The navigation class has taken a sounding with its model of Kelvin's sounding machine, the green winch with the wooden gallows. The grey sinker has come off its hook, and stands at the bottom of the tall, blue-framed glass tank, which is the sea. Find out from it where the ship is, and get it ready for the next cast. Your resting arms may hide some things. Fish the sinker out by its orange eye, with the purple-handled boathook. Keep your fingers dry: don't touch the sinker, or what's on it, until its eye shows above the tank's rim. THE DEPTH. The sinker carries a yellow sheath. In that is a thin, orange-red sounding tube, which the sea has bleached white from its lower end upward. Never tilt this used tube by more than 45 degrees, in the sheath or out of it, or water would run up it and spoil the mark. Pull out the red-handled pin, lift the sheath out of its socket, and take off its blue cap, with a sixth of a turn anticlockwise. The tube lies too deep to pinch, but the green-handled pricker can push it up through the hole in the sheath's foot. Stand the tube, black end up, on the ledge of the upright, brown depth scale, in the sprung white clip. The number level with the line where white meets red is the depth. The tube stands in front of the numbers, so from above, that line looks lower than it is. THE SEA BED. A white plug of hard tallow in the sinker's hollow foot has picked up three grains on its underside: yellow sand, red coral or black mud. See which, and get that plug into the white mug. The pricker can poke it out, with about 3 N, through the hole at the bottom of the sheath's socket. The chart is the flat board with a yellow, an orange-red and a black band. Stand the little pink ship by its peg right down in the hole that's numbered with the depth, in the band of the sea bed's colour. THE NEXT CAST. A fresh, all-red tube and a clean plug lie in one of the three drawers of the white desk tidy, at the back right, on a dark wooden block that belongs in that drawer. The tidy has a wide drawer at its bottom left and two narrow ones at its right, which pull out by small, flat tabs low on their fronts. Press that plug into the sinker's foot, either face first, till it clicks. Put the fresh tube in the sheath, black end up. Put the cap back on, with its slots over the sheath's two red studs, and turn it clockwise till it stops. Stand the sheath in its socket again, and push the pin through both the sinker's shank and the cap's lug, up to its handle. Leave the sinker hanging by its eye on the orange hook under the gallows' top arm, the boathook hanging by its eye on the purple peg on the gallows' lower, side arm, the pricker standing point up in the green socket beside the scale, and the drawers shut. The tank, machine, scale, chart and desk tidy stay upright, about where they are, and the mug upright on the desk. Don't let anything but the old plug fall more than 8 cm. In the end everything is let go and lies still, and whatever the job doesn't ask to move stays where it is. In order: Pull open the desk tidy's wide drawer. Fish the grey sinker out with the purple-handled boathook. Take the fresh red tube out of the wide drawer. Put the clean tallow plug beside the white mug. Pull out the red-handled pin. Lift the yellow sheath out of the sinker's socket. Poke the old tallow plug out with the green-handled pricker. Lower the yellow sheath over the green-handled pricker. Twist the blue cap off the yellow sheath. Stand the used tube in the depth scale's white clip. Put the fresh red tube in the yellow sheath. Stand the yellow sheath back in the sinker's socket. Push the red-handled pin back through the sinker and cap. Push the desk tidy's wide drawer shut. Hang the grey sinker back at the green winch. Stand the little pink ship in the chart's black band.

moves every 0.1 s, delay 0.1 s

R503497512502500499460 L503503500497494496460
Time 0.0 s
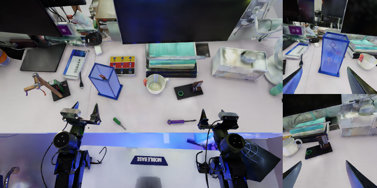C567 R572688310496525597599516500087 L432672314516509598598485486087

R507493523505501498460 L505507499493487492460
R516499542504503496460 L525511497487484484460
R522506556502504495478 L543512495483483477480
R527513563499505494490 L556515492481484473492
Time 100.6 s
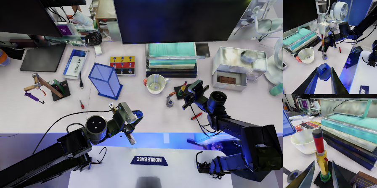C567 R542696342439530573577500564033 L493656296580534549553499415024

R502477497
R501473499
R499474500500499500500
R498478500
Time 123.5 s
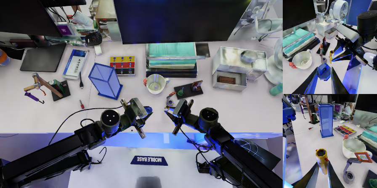C567 R515681307419531549551499586017 L502661302581534548552500414024

R457487486500501502490
R469486496500502502490
R478488500500501502490
R490492503
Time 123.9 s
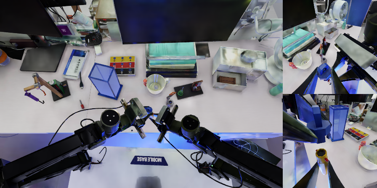C567 R500679301417532547549500587017 L502661302581534548551500414024

R496494502
R499495502
R499495502
R499495502
R499495502
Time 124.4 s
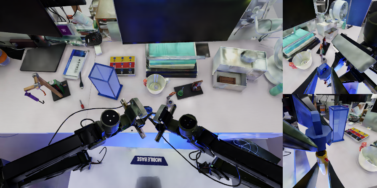C567 R499678301418532547550500587017 L502661302581534548551500414024

R499497501
R499498501
hold
hold
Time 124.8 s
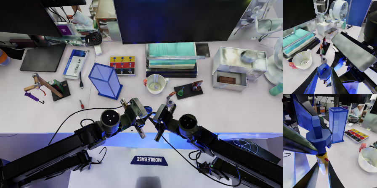C567 R498677302417531547550500587017 L502661302581534548551500414024

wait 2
L500504499
L501508499
L501511500
L501510500
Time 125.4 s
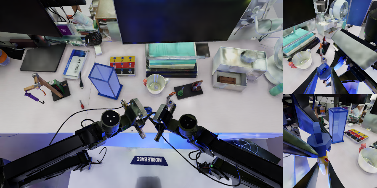C567 R498677302417531547550500587017 L502663302581534548551500414024

L500508500
L500507500
L499508500
L499509500
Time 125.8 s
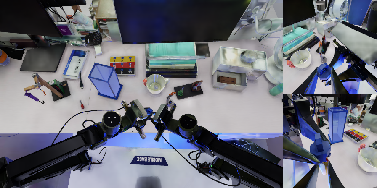C567 R499677302418531548550500586017 L502666301581534548551500414024

L500507500499499501490
L500503500
hold
hold
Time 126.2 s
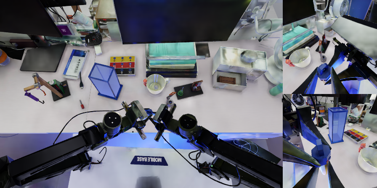C567 R499677302418531548550500586017 L502668301581534548552500414024

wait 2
R499499497500492500490 L501501497499507500490
R498499494500485501490 L502501494499515499490
R498499493500479501490 L502502493500521500490
R498500493500477500490 L502502493500523500490
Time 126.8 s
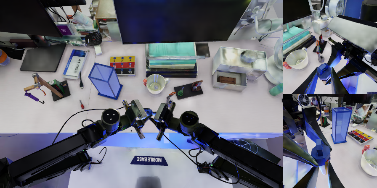C567 R498677301412530536538502592017 L502668301587534537540498408024

R499499493501476500490 L501502494500523500490
R500500494501476500490 L500502493500524501490
R500500494501476500490 L500502493500524501490
R500500495500477500490 L499503494500523501490
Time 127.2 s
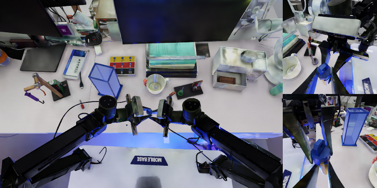C567 R498677301406530514515502599017 L502667300593534516517498402024

R501500497501482500490 L499503495501518500490
R501500498502486500490 L499502497502514500490
R501500497502491500490 L499502498501508500518
R501500496501495501490 L499502496500505500518
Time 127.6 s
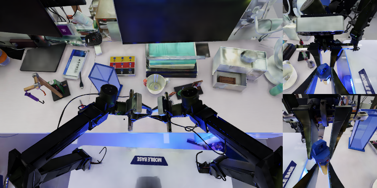C567 R498677302405531497497500600017 L502667301594534499499500400025

R501500494499496501490 L499502494499503500515
R501502497 L500500496
R501503497 L500500497
R501503498 L500500498
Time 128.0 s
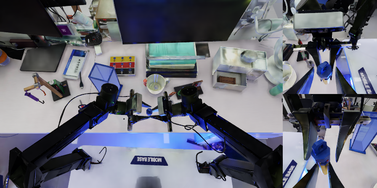C567 R498676301405530494493499600017 L502668301594534497497500400041

R501502498 L500500498
R501501499 L500500498
R500501499
hold
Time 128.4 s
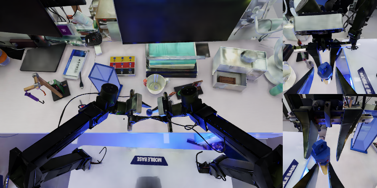C567 R498677301405530493492500600017 L502668300594534496496500400041

hold
L489498499499500501500
L478496499498500501500
L468501502494493504486
L465507505492486507486
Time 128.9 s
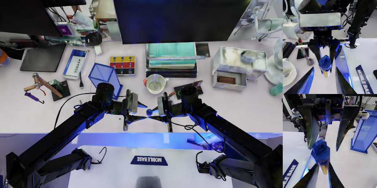C567 R498677301405530493492500600017 L495667301593535498499496400035

R509501497500503501490 L458519507489476512492
R518502493500505502490 L453528511486469515500
R535510499499510504490 L449530512485464514500
R548517507498513505490 L448530512485463513500
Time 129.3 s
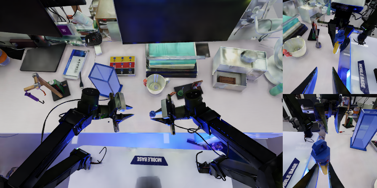C567 R503678299404528497497500600017 L481673303585548519528488405028

R553523521498515505490 L448529512487462511500
R551524530499515506490 L447529512487461511500
R547526540500516505490 L446529512489460509500
R544526545500516505490 L445528512490460509500
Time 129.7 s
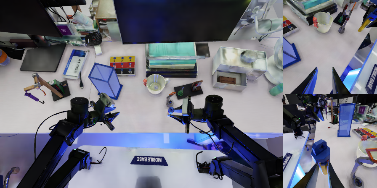C567 R523688308404523517518505598017 L462683308562564546570482431028

R533523548500515504490 L444528512492459508500
R522520547499514504490 L443526512494459508500
R507511538499511503490 L443525512496459507500
R498506530498510503490 L443522513499458507500
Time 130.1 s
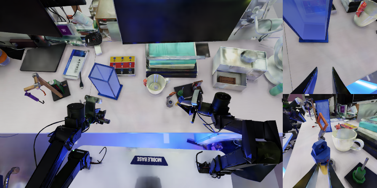C567 R535697324408518534536508593017 L442694312527575561596487474028

R488504514498507502490 L443522513501458507500
R482504503498504501490 L443521512502458507500
R481503496 L451517511504464507500
R484504495498502500490 L458514509506469507500
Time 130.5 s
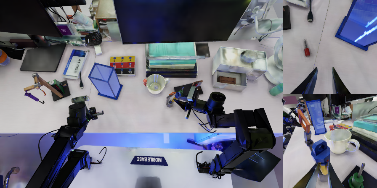C567 R529699328409517539541511591017 L420705317485576563596497527028

R491503498 L470510506505477505500
R498502501 L479507503504483504500
R501501502 L488502502503491502500
R501501502 L492499501502495502500
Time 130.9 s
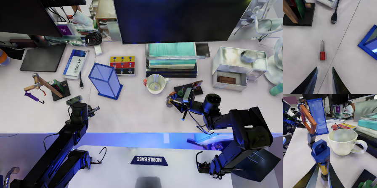C567 R527700327409517538540512591017 L413709318470574560589499546028

R501501502 L495497501501497501500
R501501502 L496498501501497501500
L496498500501497501500
L496498501501497502500
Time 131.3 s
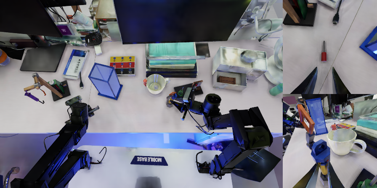C567 R527700328410518540542513590017 L413709318469573560588499547028

L497498501
L498498501
L499498501
hold
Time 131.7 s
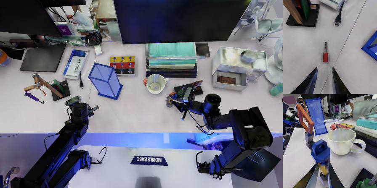C567 R527700328410518540542513590017 L412709318467573560588500548028

hold
R501503500 L498504507501501500500
R502505500 L496509513502501500500
R502506500 L495512514
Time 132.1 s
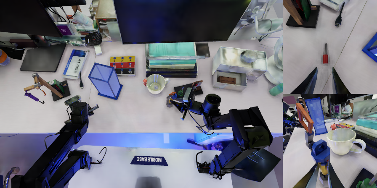C567 R527701328410518540542513590017 L411710321466572561587500549028

R503505500 L496513511
R502503500 L498509507
R500503499501499498490 L498508504499502500500
R500504498501499497490 L498509503
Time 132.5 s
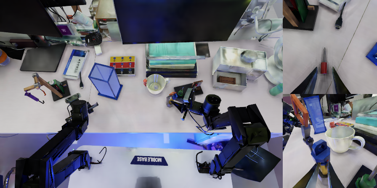C567 R528702328410518540543513590017 L409713324466571562587499549028

R500505498500500496490 L499510502
R500503499500500497490 L500507501498502499500
R499504499501500493490 L501504500498502499472
R497505499503500488490 L501503499499501500472
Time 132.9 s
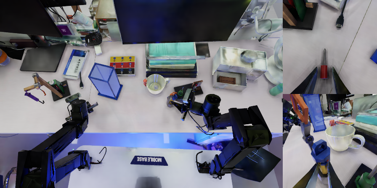C567 R528703328411522541544510589017 L408715325466572561587499549014

R495503498506500487490 L501503498499501500485
R495502498507499488490 L501503498499501500488
R497501498505499492490 L501503498499501500488
R499501499502499496490 L501503498499501500488
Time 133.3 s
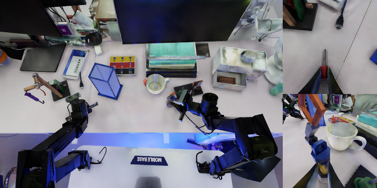C567 R527704327415532543544497590017 L408715325466571561587499549012

L501503498
L501503498
L501503498
L501502498
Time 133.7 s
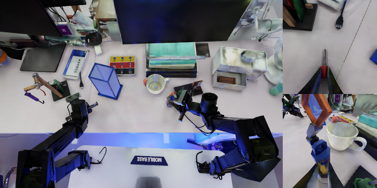C567 R527704327415532542544496590017 L408715325466571562588500548012

L501502498
L501502498
L501502498
L501502498
